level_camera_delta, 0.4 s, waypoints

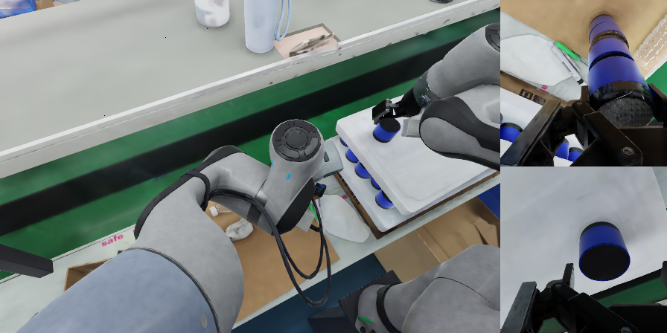R 389 577 473, -1 95 30, -100 -3 7, 88. L 120 636 308, 16 96 25, -86 1 50, 59. Camera 852, 0 87 50, 100 0 0

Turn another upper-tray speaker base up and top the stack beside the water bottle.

R511499499500499497501 L500495507502497498460
